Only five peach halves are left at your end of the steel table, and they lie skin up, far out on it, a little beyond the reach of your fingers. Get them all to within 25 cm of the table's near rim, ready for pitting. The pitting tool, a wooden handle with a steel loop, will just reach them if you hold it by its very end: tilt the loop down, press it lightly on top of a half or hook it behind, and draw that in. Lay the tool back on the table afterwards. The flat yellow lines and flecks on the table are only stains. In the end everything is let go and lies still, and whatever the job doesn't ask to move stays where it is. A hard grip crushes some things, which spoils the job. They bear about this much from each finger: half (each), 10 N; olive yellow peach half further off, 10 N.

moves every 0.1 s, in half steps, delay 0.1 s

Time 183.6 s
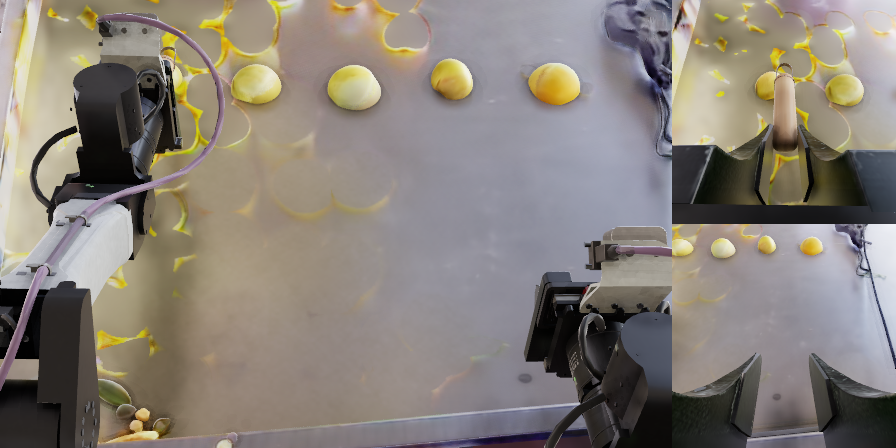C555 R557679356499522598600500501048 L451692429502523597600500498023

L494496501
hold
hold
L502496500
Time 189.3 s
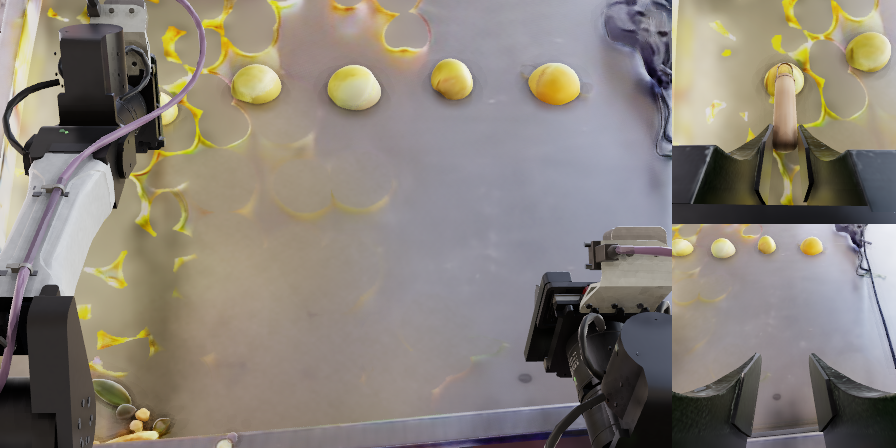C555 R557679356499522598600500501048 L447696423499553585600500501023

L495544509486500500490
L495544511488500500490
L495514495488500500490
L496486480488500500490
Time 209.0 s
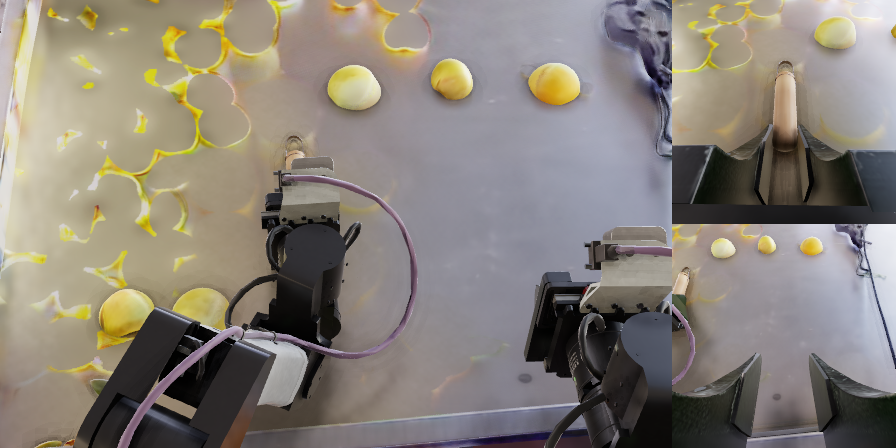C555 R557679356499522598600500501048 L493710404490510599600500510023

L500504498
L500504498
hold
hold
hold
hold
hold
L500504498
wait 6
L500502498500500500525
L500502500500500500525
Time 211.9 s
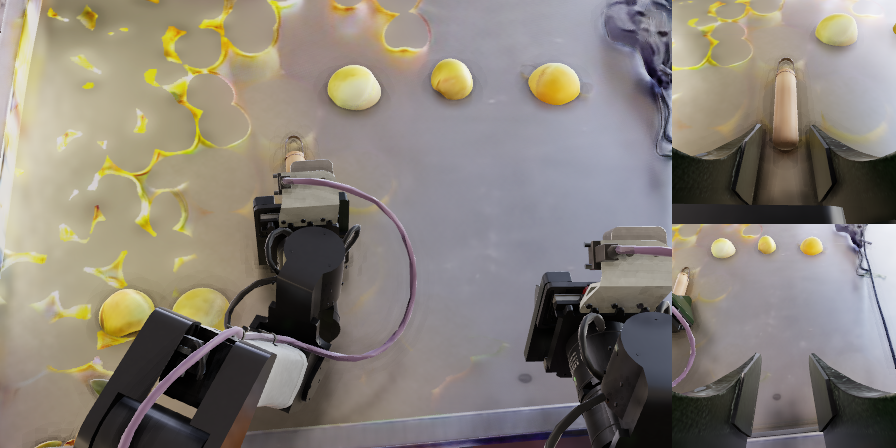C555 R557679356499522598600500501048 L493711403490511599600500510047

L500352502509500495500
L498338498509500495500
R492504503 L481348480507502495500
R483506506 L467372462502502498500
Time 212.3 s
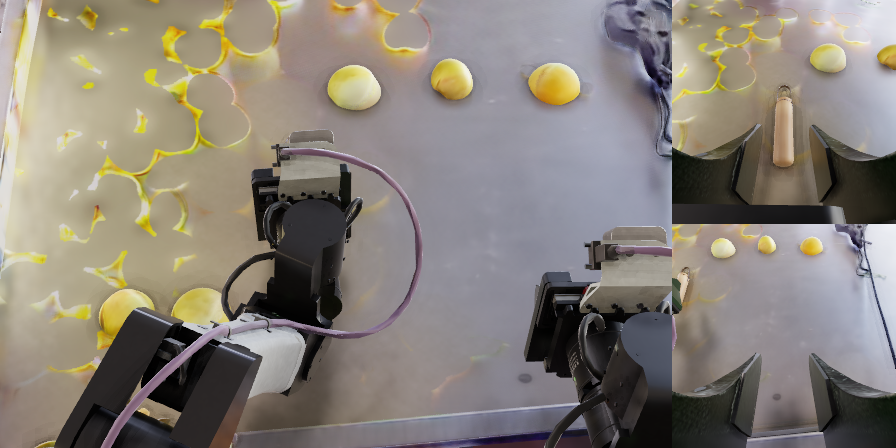C555 R557679356499522598600500501048 L493694404490507599600498510047

R477508509 L460398453
R466514516 L447422450496504501500
R459514523502502500500 L437438446496506499500
R449512529 L434448438496508499500
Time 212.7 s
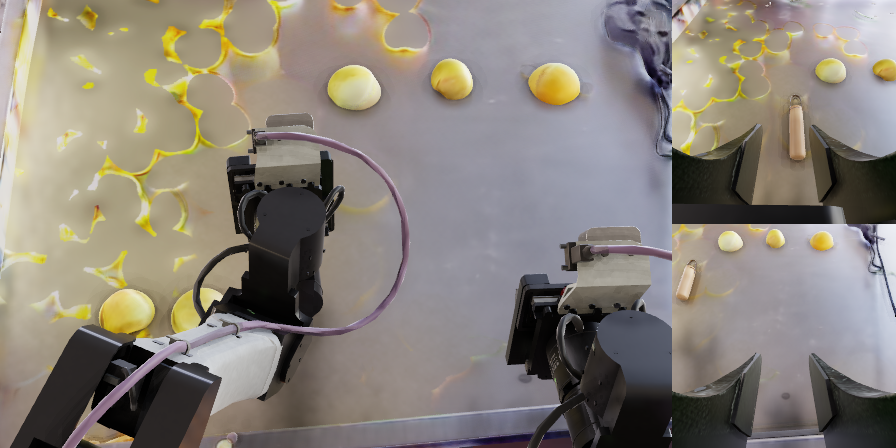C555 R550683357496525597600499505048 L485687395490510599600500510047

R444508535506504503500 L435448436498508498500
R441500544508506503500 L442444437499510496500
R438496548511506505500 L446444436501510496500
R436494548513506504500 L444444437501510496500
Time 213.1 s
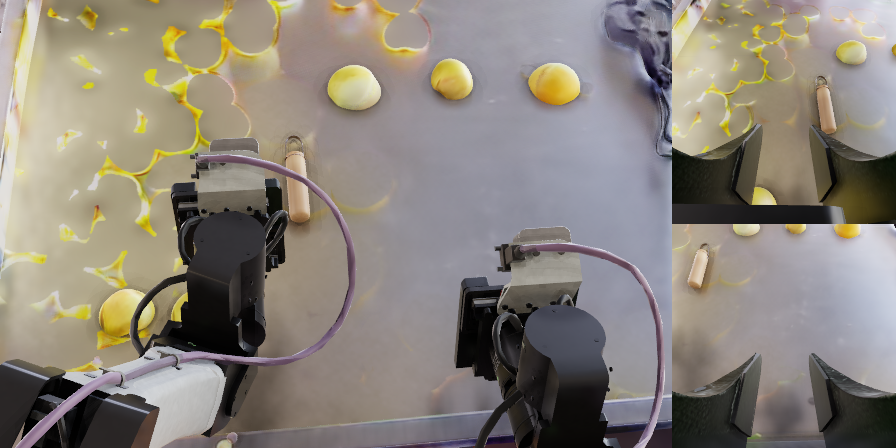C555 R540688360493528596600498508048 L475687386491515598600501509047

R435496546511506505500 L444448437502510498500
R435498546511508505500 L444450437502510498500
R433500547511508507500 L443454435500510498500
R433502547511508507500 L445458432498510500500
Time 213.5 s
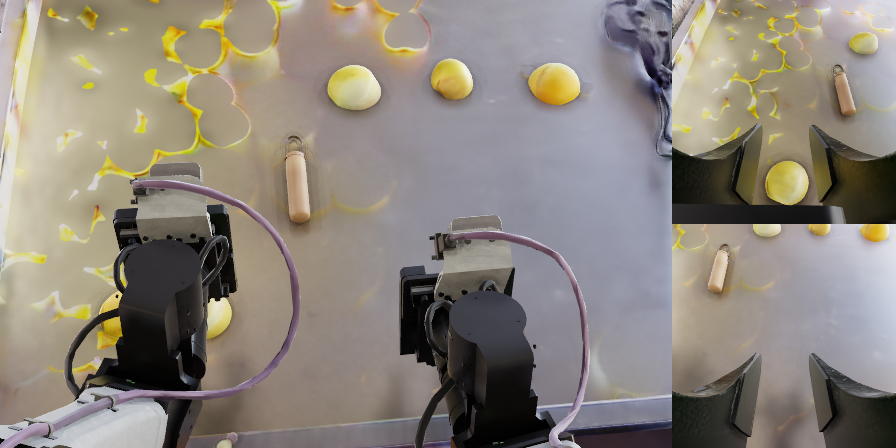C555 R526692366491527596599498510048 L463684375492518598600500508047

R435506544509508507500 L445460432498512500500
R433506545509506507500 L452464436498512502500
R431506545507506507500 L454470439498512502500
R431510543507506505500 L460472442496512502500
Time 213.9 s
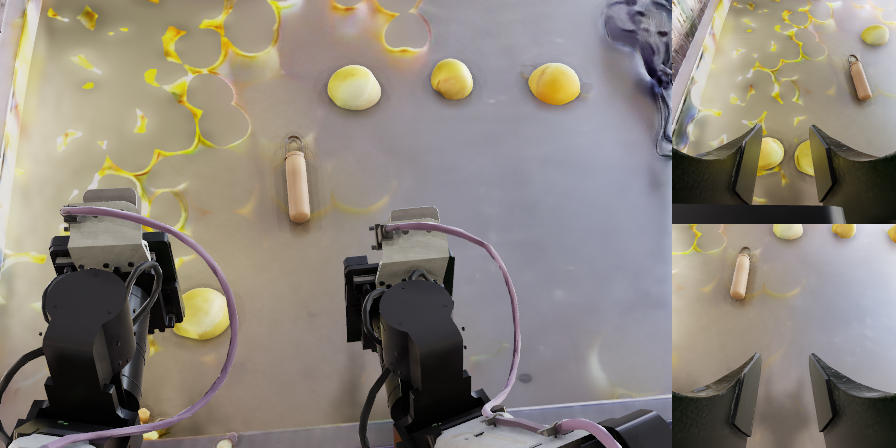C555 R513696371490526596599498511048 L453682366494520598600499507047

R431512545505506505500 L472476451498512502500
R431516545505506505500 L481476458498512502500
R443516541503506506500 L490478467498512502500
R453518542502506504500 L497480476500510502500
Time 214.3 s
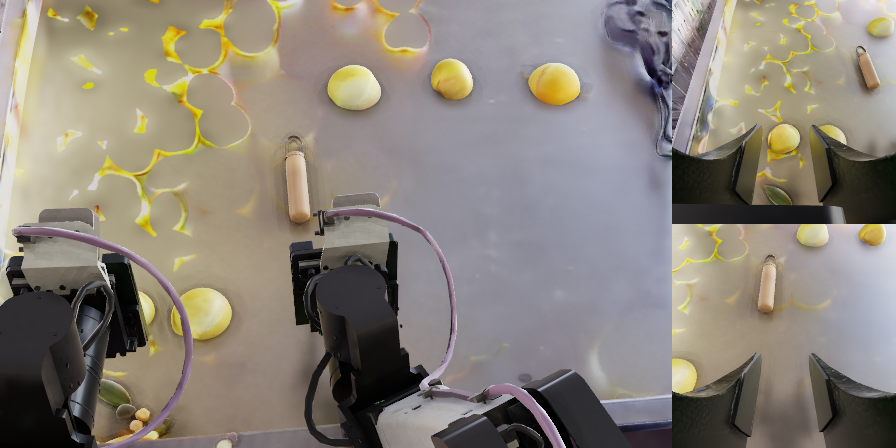C555 R501699378488524596599499513048 L447681360496523597600499505047

R463516539500506502500 L502478484502508502500
R469518538498506502500 L504480485502506502500
R473520530496506501500 L502478488502506502500
R483522524494506499500 L502476488504506501500
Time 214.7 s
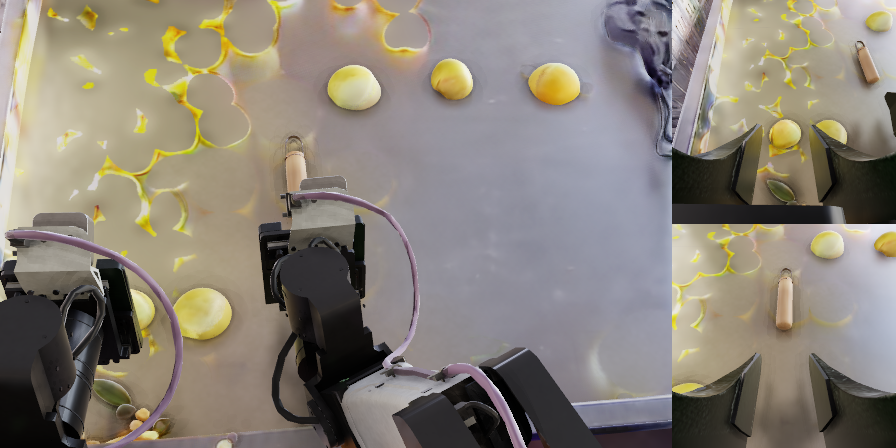C555 R495699384488521597599500512048 L447681359497524597600499503047

R491524521494506499500 L502476488504504501500
R496524519494504499500 L501476492504504501500
R496524519494504499500 L499486496
R498524518494504499500
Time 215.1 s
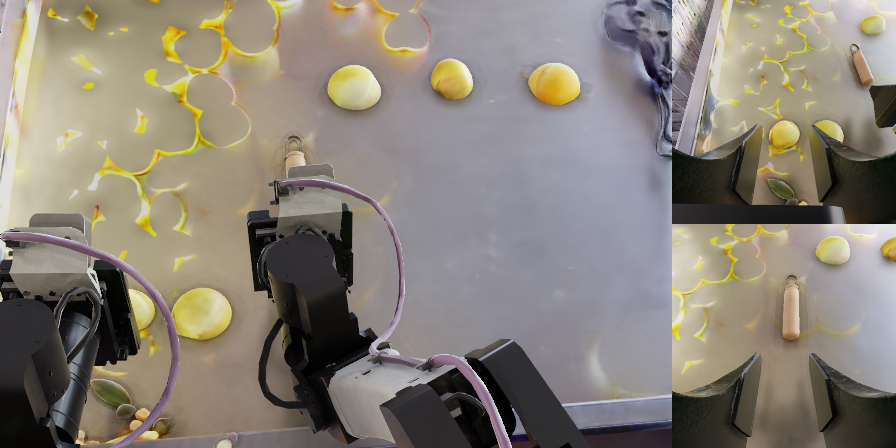C555 R493699387488521597599500512048 L448678358499521598600500501047

R499522520494504499500
R500522518494504499500
R502524512494504499500
R503524508494504499500
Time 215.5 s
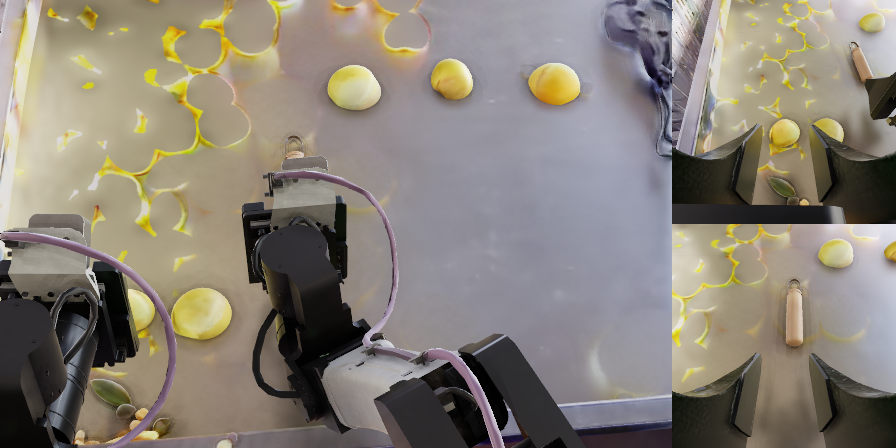C555 R492699389488520597599500512048 L448679358500523597600500500047

R505524505492504499500
R505522505494504499500
R505520505494504499500
R504520503494504499500
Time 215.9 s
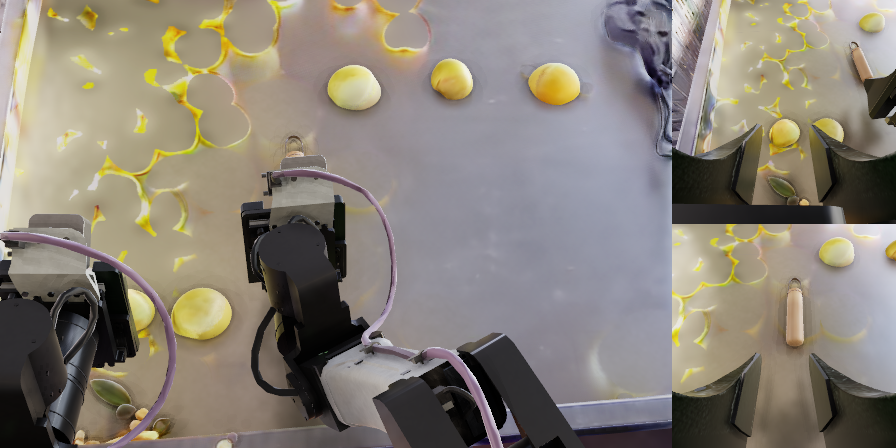C555 R491700390488521597599500512048 L448679358500523597600500500047

R504518503494504499500
R504514501
R504506501
hold
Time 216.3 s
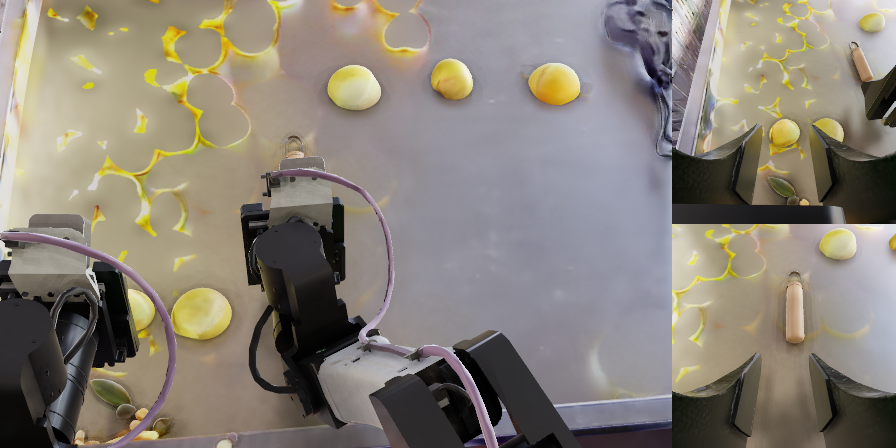C555 R492702390489524596599500511048 L448679358500523597600500500047

hold
hold
hold
R501508510508500501500
R507518521514502502500
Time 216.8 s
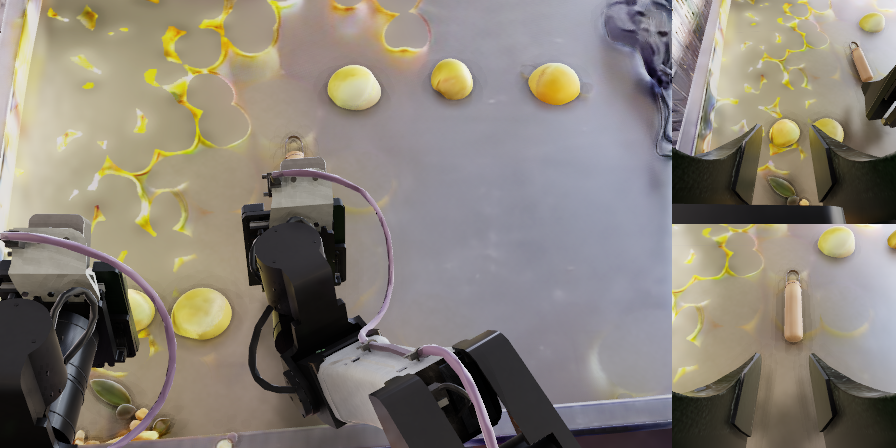C555 R492703390490524597599500510048 L448679358500523597600500500047

R508526533521502503500
R513522541527502503500
R512494535527502503500
R509476539529502502500
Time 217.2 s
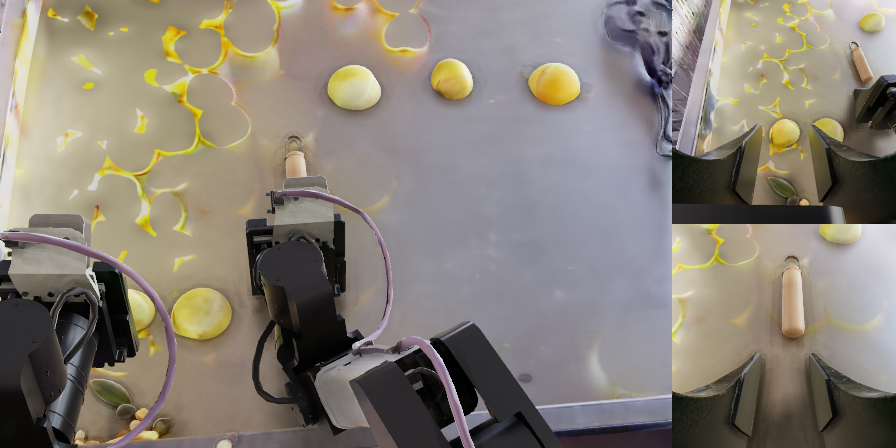C555 R492711394491519598600501509048 L448679358500523597600500500047

R508484535522500499500
R506488535520500499500
R507488525516500498500
R506490519512498498500
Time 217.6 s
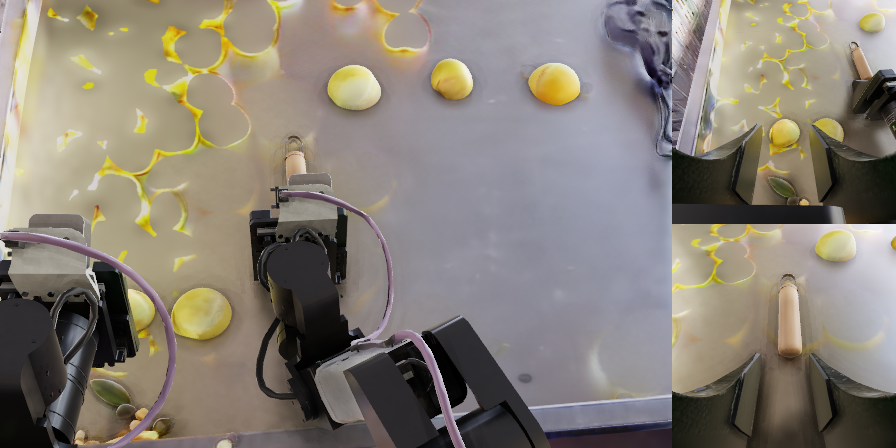C555 R493711399492512599600502508048 L448679358500523597600500500047

R504492518512498497500
R504494520510498497500
R503496522510498497500
R503498522510498497500
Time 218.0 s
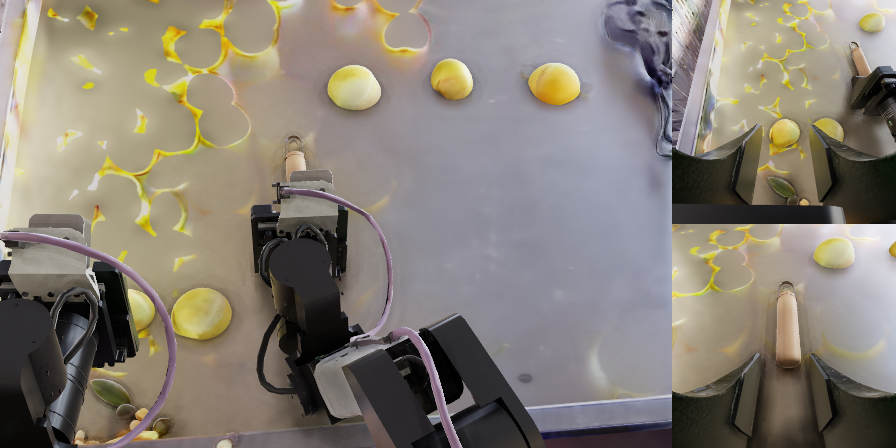C555 R493711401492509599600502507048 L448679358500523597600500500047

R502500518508498497500
R503500510505496495500
R504500503503496496500
R504500501503496496500
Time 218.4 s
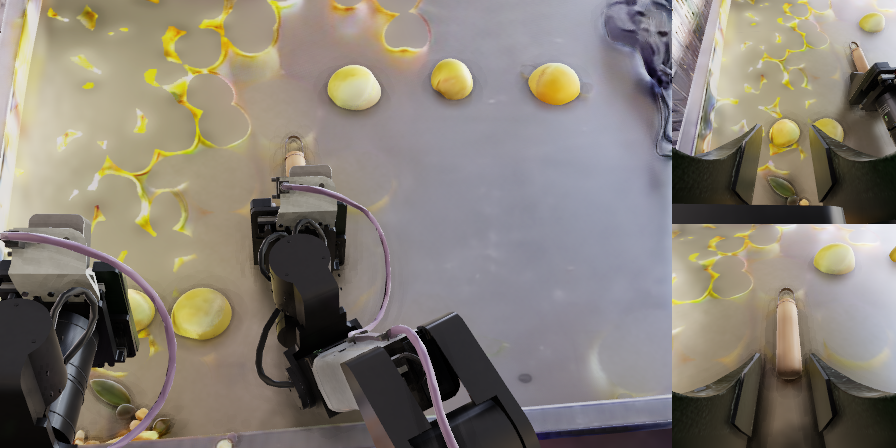C555 R492711403493507599600502507048 L448679358500523597600500500047

R504500501503496496500
R502500502503496496500
R504500501503496496500
hold
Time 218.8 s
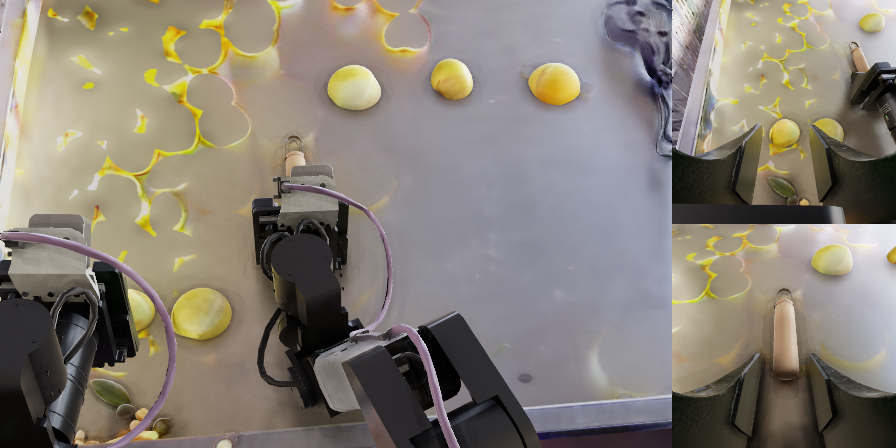C555 R493711404493507600600501507048 L448679358500523597600500500047

hold
R496500499
R496500497
R498502496
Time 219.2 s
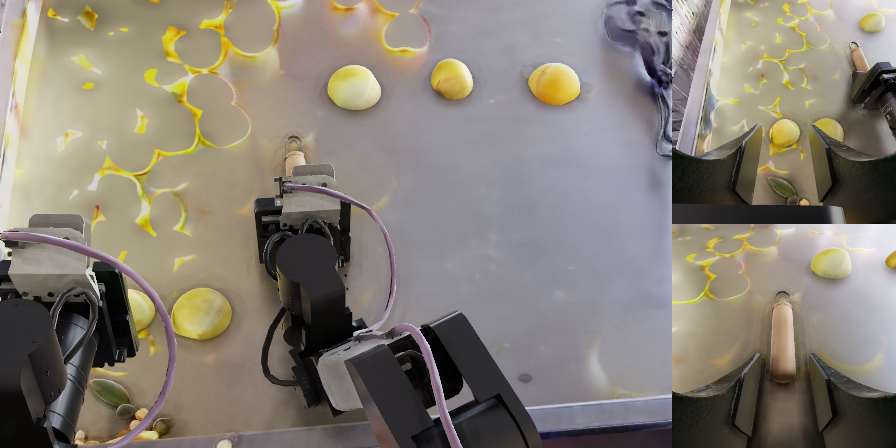C555 R494711404492505600600500508048 L448679358500523597600500500047

R498504496
R498504496
R499504496
R499504496
R499504496
R500504498
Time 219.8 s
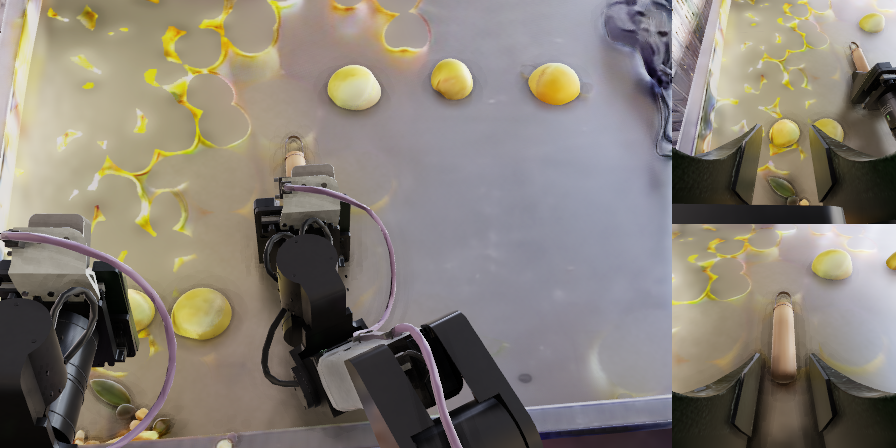C555 R494711404492505600600500508048 L448679358500522597600500500047

hold
hold
hold
R500500500500500502460
R500500500500502502460
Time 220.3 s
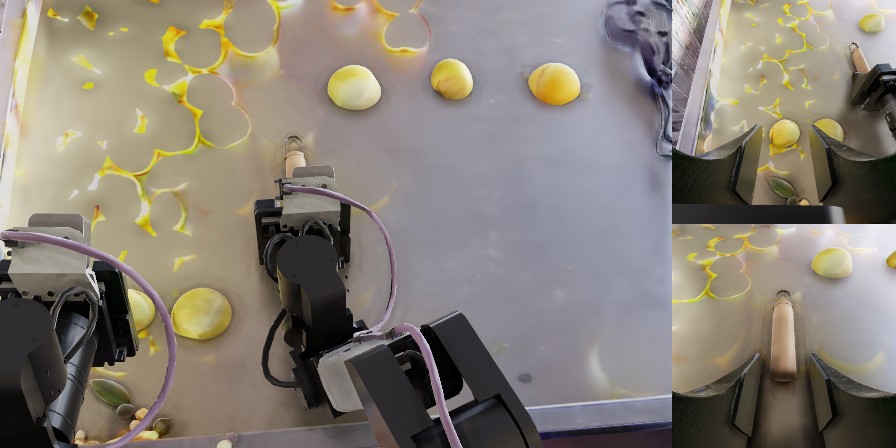C555 R494711404492506600600500508031 L448678358500522597600500500047

R500500500500500502470
R500500500500502500478
R502500500500502500478
R500500500500500500478
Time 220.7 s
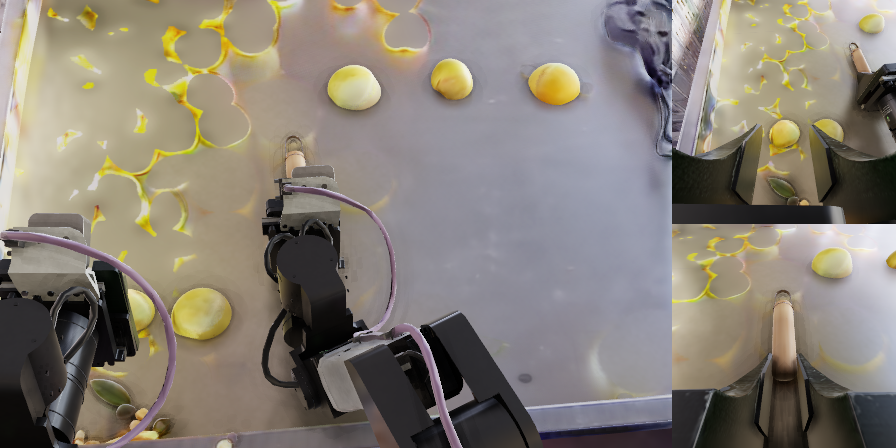C555 R494711404492506600600500508023 L448678358500522598600500500047

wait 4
R500488502502500502490
R498478502
R497446504506500503490
R497416506511500507490
R499374504515500506490
R501332504517500506490
R499338504517500506490
R511338527511496505490
R528362543500490500490
